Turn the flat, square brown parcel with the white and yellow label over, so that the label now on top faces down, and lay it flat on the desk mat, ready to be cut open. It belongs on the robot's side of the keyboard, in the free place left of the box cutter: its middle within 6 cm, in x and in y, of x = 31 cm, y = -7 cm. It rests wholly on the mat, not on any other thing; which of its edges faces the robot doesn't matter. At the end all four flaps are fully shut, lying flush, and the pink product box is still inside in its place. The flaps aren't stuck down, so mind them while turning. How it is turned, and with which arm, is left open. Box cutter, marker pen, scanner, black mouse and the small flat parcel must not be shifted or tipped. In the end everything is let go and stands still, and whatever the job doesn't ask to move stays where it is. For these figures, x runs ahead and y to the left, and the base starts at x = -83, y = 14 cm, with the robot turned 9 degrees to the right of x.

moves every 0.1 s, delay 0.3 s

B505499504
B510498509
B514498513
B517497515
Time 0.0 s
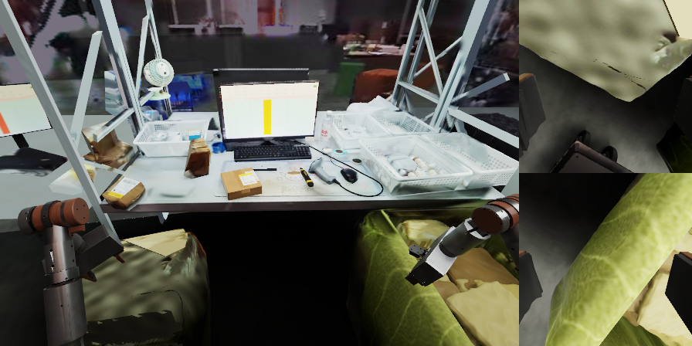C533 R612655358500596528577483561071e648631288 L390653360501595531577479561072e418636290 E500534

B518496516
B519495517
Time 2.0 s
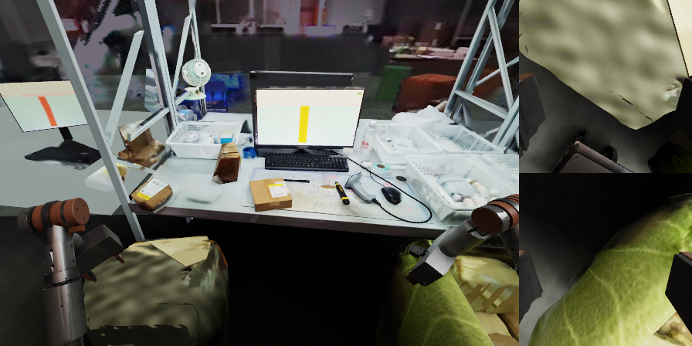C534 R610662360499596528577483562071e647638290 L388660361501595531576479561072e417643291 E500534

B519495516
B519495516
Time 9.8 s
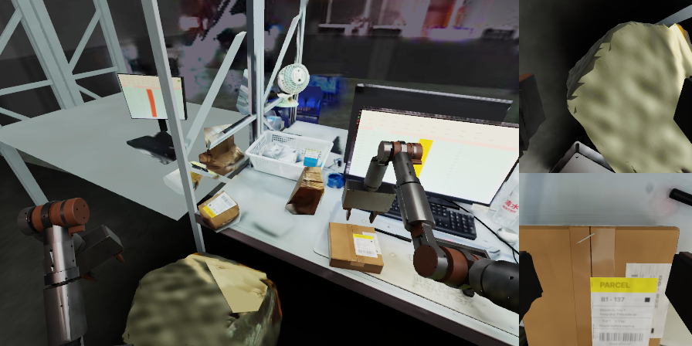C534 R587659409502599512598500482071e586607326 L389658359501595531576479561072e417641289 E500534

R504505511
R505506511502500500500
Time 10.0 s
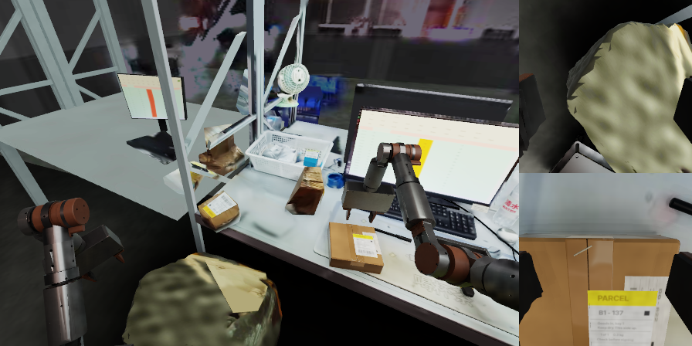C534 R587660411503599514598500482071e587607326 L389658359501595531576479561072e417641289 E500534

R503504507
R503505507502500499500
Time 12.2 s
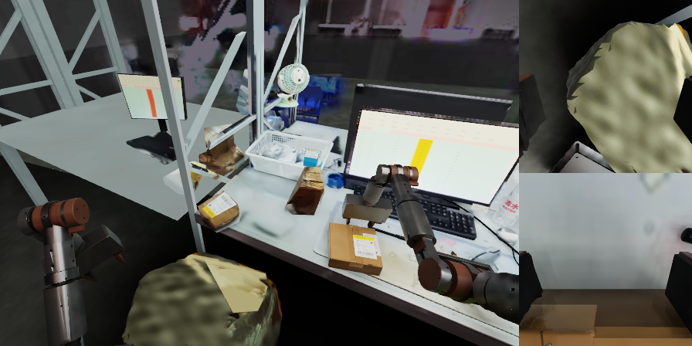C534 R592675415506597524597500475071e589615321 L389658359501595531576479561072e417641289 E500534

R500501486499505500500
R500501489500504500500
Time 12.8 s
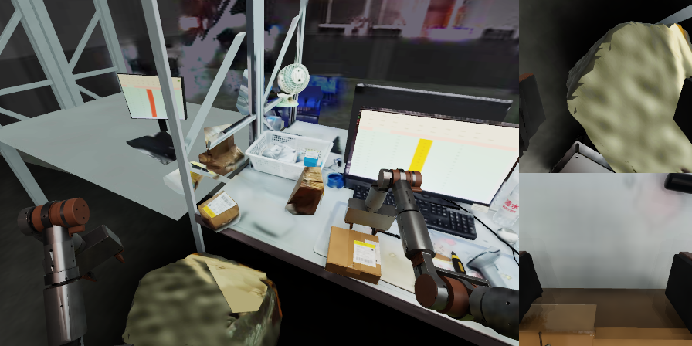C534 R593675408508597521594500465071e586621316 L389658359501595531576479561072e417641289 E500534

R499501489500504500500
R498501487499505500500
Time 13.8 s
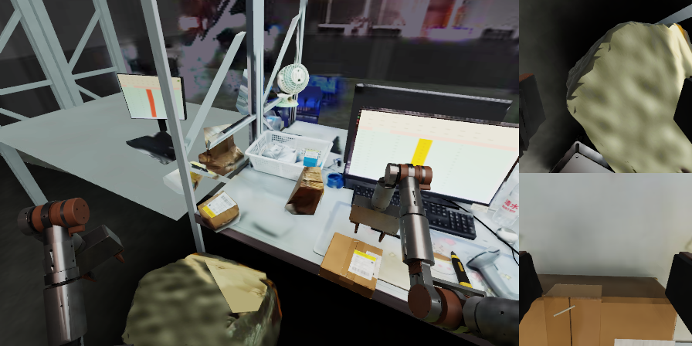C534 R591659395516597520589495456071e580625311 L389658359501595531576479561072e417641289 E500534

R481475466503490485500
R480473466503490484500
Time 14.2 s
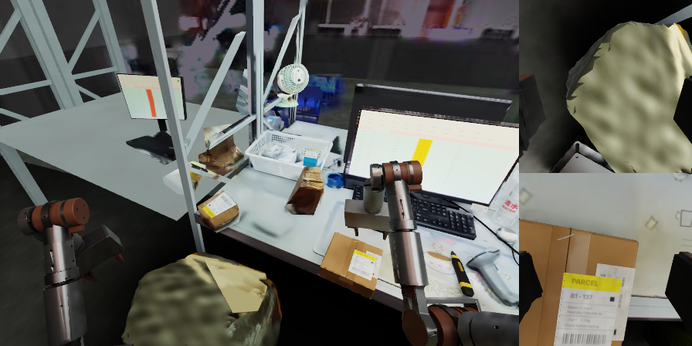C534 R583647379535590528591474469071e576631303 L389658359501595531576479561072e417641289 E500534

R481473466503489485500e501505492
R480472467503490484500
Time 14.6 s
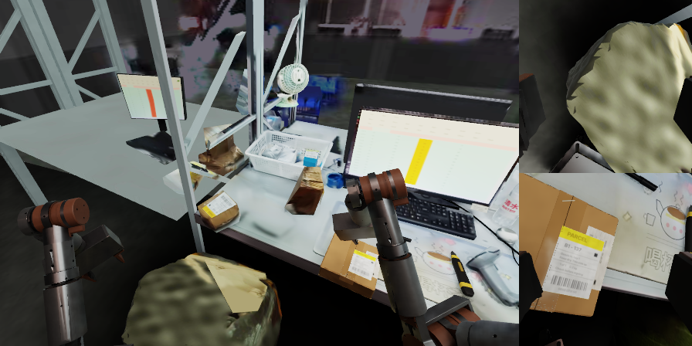C534 R577637366548580536588456480071e576633298 L389658359501595531576479561072e417641289 E500534

hold
hold
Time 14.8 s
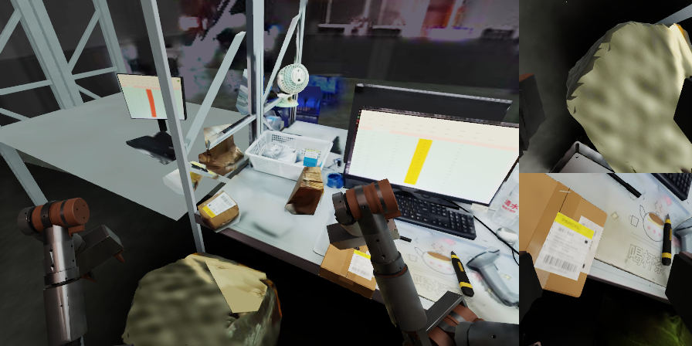C534 R573633361552576540585450484071e576634297 L388658359501595531576479561072e417641289 E500534

hold
R499501500e501501499
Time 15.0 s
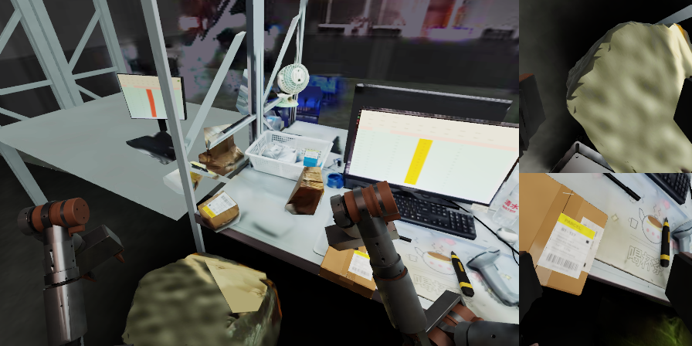C534 R573633361552575541585449485071e576634297 L389658359501595531576479561072e417641289 E500534

R496505500500498496500e502502498
R491510500500495491500e505504497
R487516500500493488500e507505496
R485520499500491485500e508506495
R484525497500490482500e510507494
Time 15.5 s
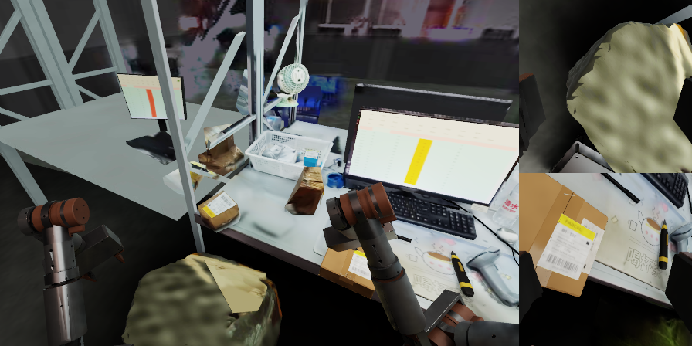C534 R570636361556571543581443488071e577635297 L389658359501595531576479561072e417641289 E500534

R484529496501489480500e511507494
R485532493501487478500e513508493
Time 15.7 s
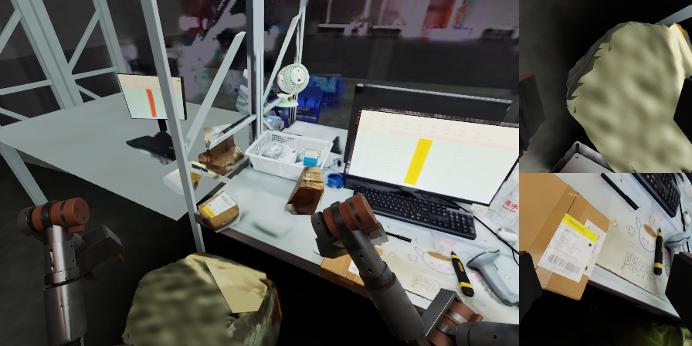C534 R567640361561563548574433494071e579636295 L389658359501595531576479561072e417641289 E500534

R487534492502485478500e515508493
R490535491504485478500e516508494
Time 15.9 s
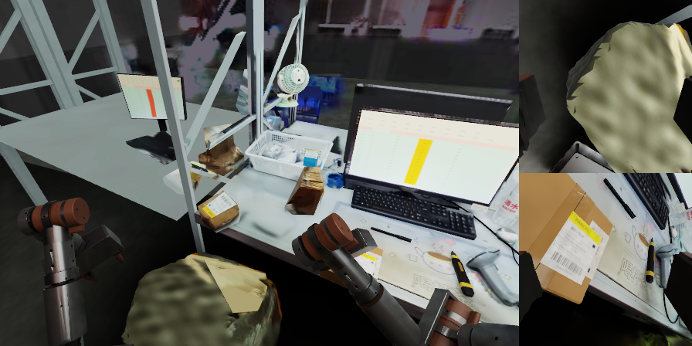C534 R563647360566553554563422499071e581637294 L389658359501595531576479561072e418641289 E500534

R494535490505485477500e515507494
R497535491504485478500e515506495
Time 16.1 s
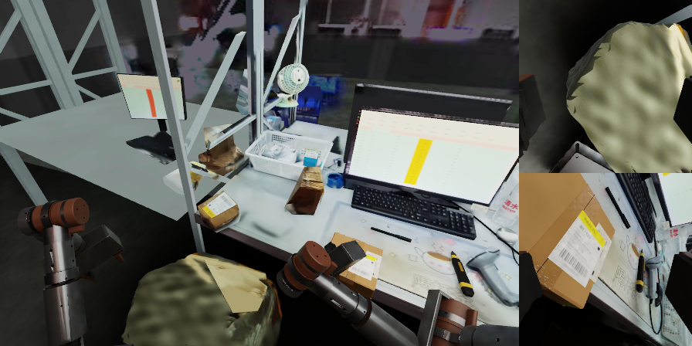C534 R561652359567543560553415503071e584639293 L389658359501595531576479561072e418641289 E500534

R499532491504485480500e515505496
R502527492505486482500e514504497
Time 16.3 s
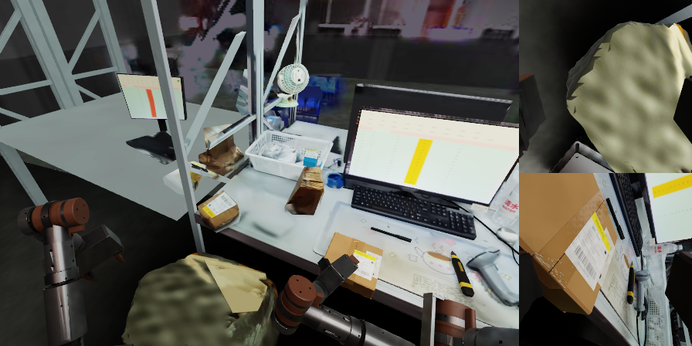C534 R559662357565526572533406505071e588640291 L389658359501595531576479561072e418641289 E500534

R503524493504487485500e512503497
R503519494503490488500e509503498
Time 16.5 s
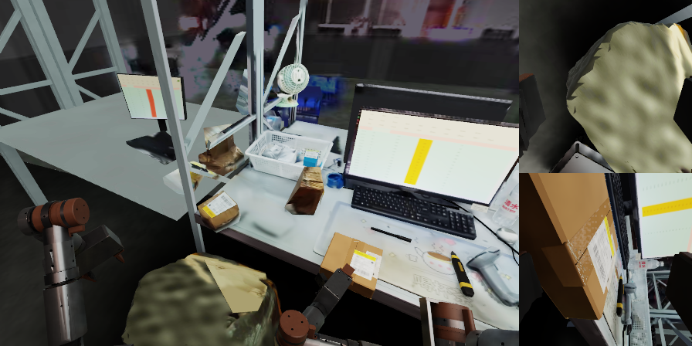C534 R559668355559514579518402504071e591641291 L389658359501595531576479561072e418641289 E500534

R503514496503493491500e506502498
R502507498502495495500e504501499
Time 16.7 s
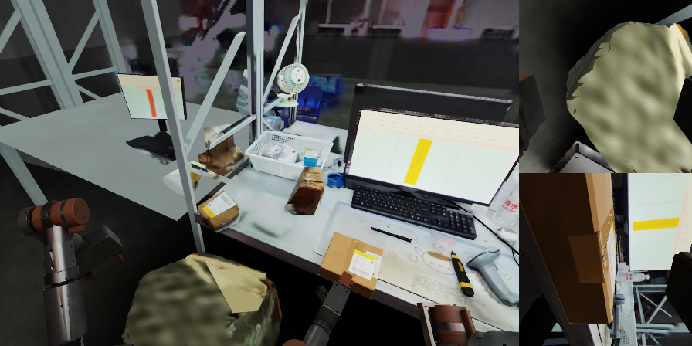C534 R560672354554507584509400503071e593642290 L389658359501595531576479561072e418641289 E500534

R501503499e502500500
hold
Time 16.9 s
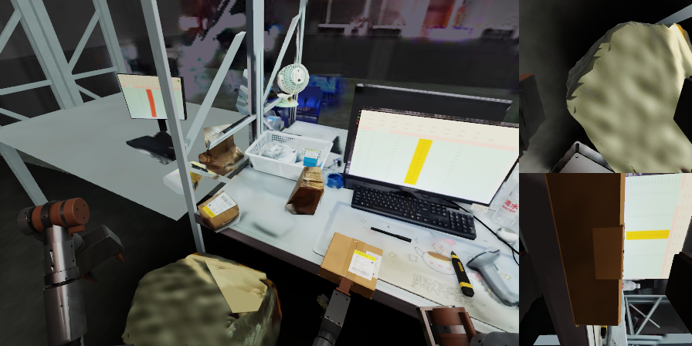C534 R560675353550502587502400500071e594642290 L389658359501595531576479561072e417641289 E500534

hold
hold
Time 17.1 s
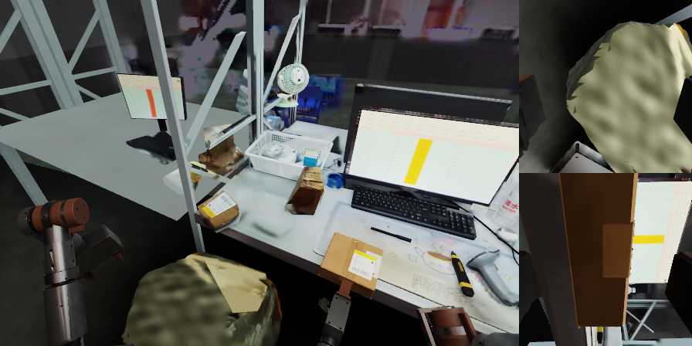C534 R561676353548500588500400500071e595643290 L389658359501595531576479561072e417641289 E500534

hold
R500501506500502500500
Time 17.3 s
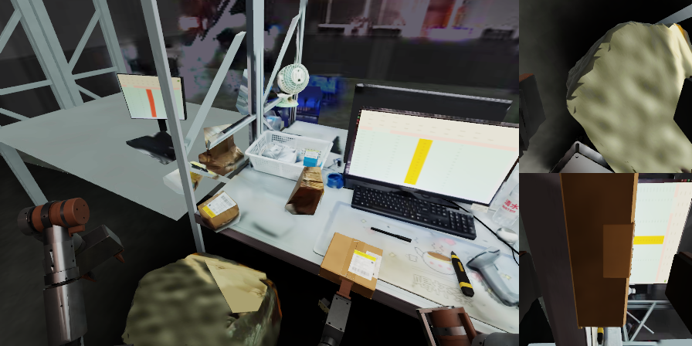C534 R561676353549500587500400500071e595643290 L389658359501595531576479561072e418641289 E500534

R501502511500503500500
R502502512500503500500
R504501512500502500495
R506500512500501500495
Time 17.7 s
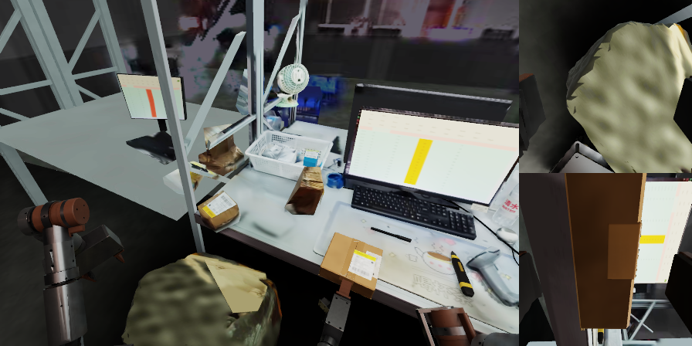C534 R561677355550500587500400500071e594642290 L389658359501595531576479561072e418641289 E500534

R507500511
R507500511
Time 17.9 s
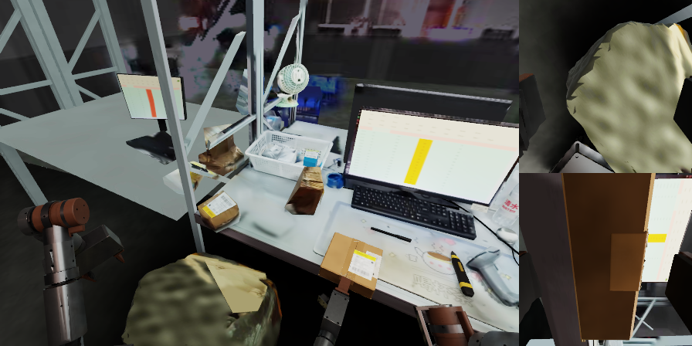C534 R562677358551500586500400500068e593642291 L389658359501595531576479561072e417641289 E500534

R507500512
R507499511
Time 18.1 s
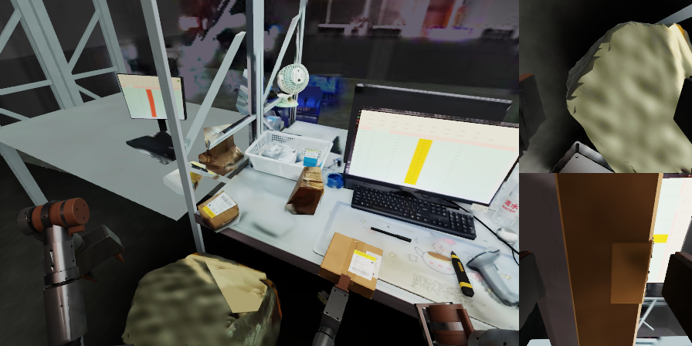C534 R563677360551500586500400500067e594641292 L389658359501595531576479561072e417641289 E500534

R504499506501500500495
R502500502501500500495
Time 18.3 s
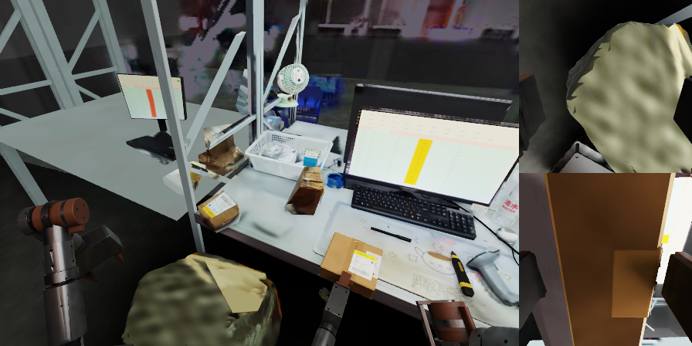C534 R564677362551500586500400500067e594641293 L389658359501595531576479561072e417641289 E500534

R501501500500500500490
R500500500500500500490
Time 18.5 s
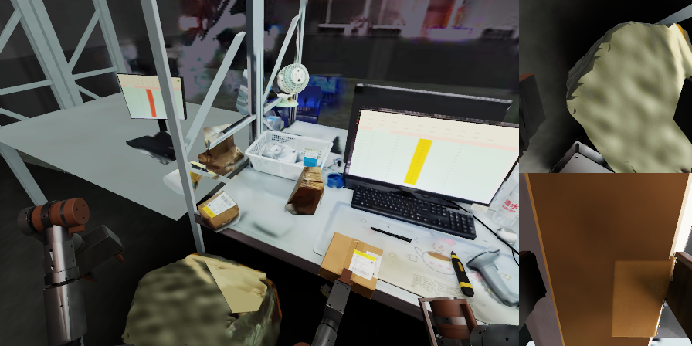C534 R566677364552500586500400500063e595640294 L389658359501595531576479561072e417641289 E500534

R500500500500500500490
R500500500500500500490
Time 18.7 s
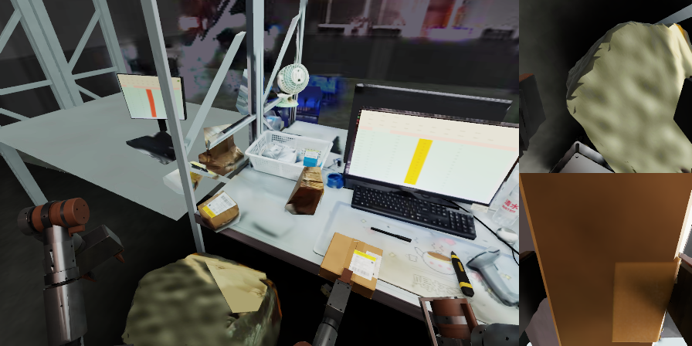C534 R566677364552500586500400500057e595640294 L389658359501595531576479561072e417641289 E500534

R500500500500500500490
R500500500500500500490
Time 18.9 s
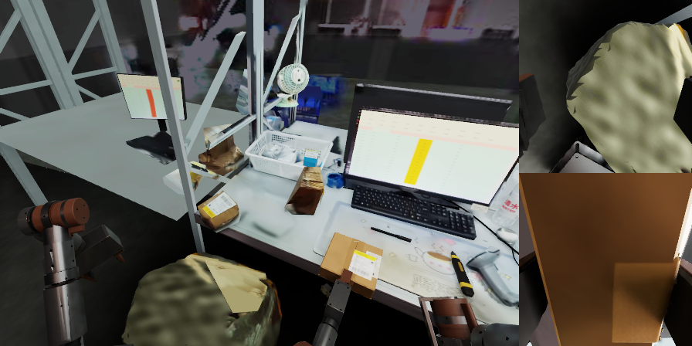C534 R566677364551500586500400500049e595640294 L389658359501595531576479561072e417641289 E500534

R500500500500500500490
R500500500500500500505
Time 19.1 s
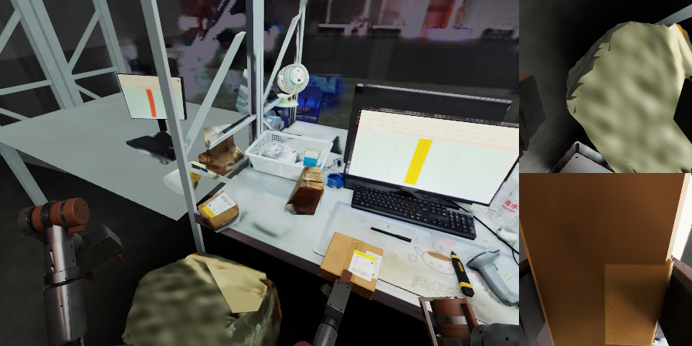C534 R566677364551500586500400500049e595640294 L389658359501595531576479561072e417641289 E500534

hold
R502492501
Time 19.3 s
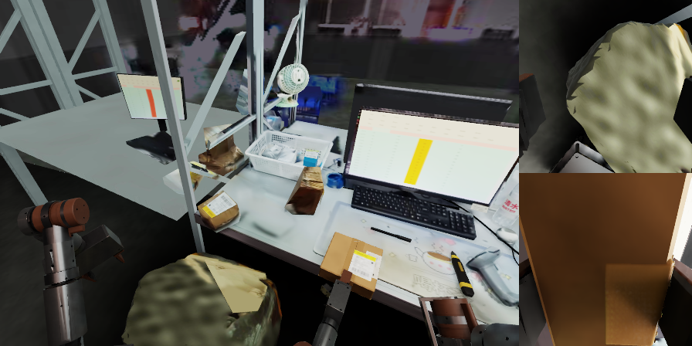C534 R566677364552500586500400500048e595640294 L389658359501595531576479561072e417641289 E500534

R504484501
R516474505496500493500
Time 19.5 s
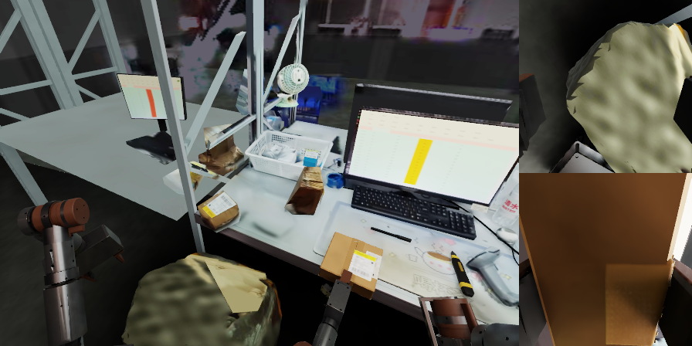C534 R566677364552500586500400500048e596640294 L389658359501595531576479561072e417641289 E500534

R526468508492500486500
R536466512491500485500
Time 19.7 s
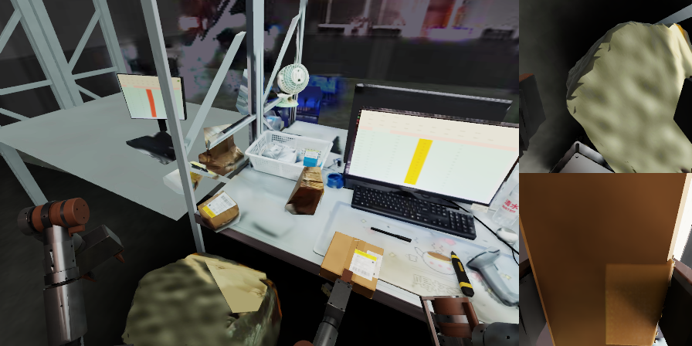C534 R566674364552500586501400500048e598639296 L389658359501595531576479561072e417641289 E500534

R543465514491500485500
R546465514492500485500
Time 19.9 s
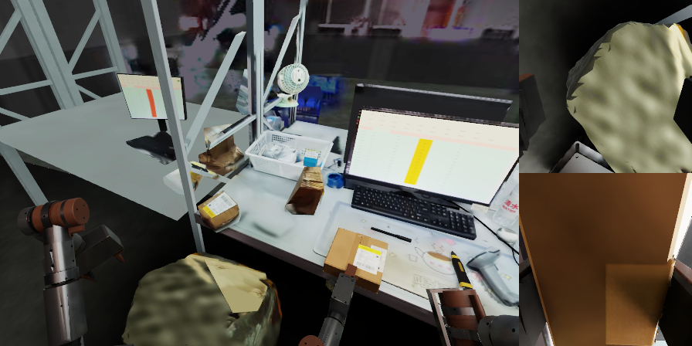C534 R572667365552500586490401507048e605637300 L389658359501595531576479561072e417641289 E500534

R545465514492500485500
R526479509484500472500
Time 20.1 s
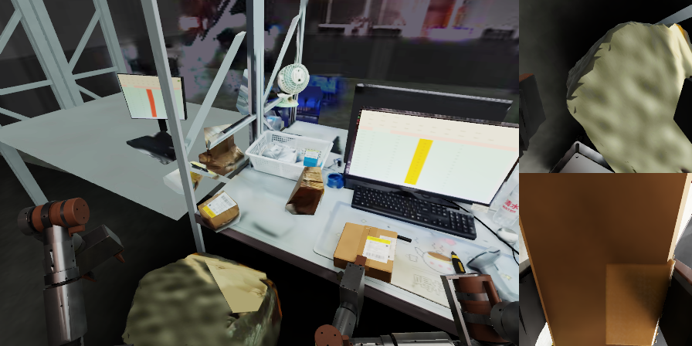C534 R583658369552501586475404516048e617630307 L389658359501595531576479561072e417641289 E500534

R507495503476500459500
R499499501474500456500
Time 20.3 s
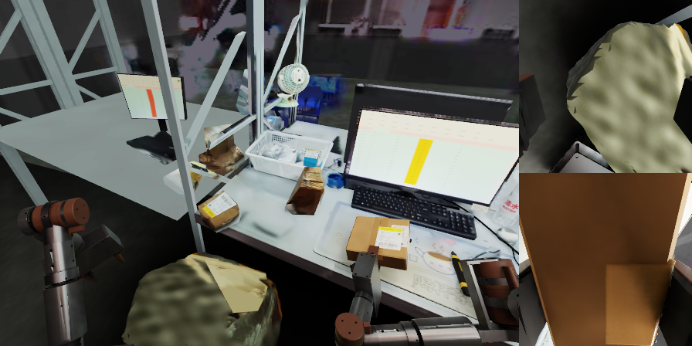C534 R591652371552501586460412525048e625624311 L389658359501595531576479561072e418641289 E500534

R499497502475500456500
R499498501475499457500e493487511
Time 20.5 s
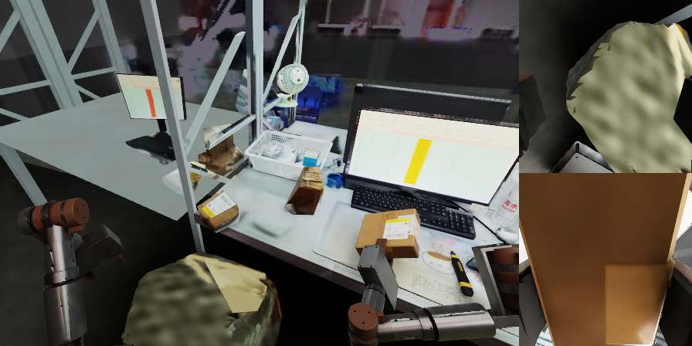C534 R592652371552501586434436540048e625620315 L389658359501595531576479561072e418641289 E500534

R499499501474500457500e493488510
R500499501474500457500
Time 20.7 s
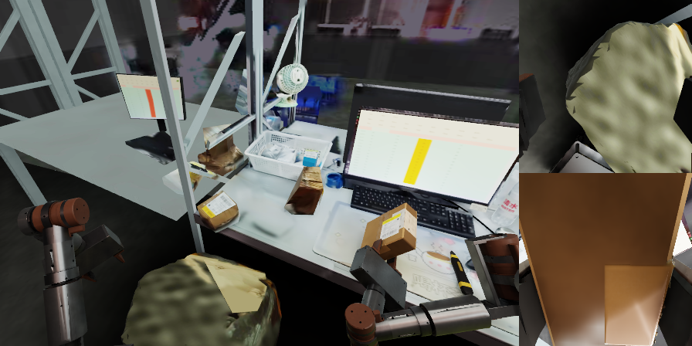C534 R592652371552500586421462548048e623618317 L389658359501595531576479561072e417641289 E500534

R499498501475500457500
R499498501475500457500
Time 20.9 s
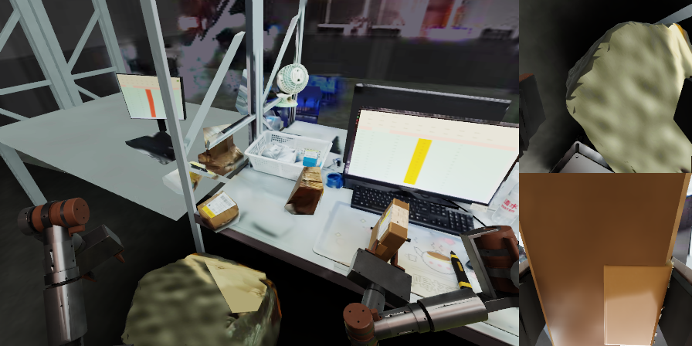C534 R592652371552501586414502552048e621614320 L389658359501595531576479561072e417641289 E500534

R498499501474500457500
R498499501486500477500
